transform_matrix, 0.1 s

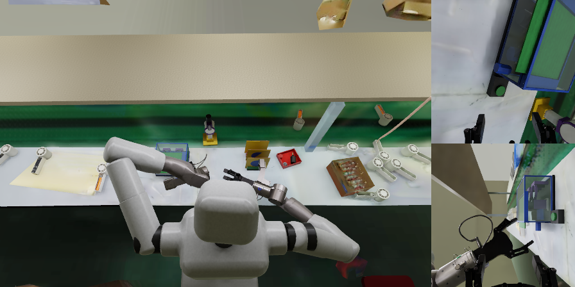R 335 -29 166, 41 91 -1, 0 -1 -100, 69. L 370 134 121, 50 18 -85, 80 29 53, 69. Camera -139 25 1234, 52 -1 -85, -1 -100 0
right matrix: 0.912 0.001 0.411 0.335 -0.411 -0.007 0.912 -0.029 0.004 -1.000 -0.006 0.166; gripper: 0.069
left matrix: -0.341 0.798 0.496 0.370 0.940 0.290 0.180 0.134 0.000 0.528 -0.849 0.121; gripper: 0.069

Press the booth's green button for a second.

done
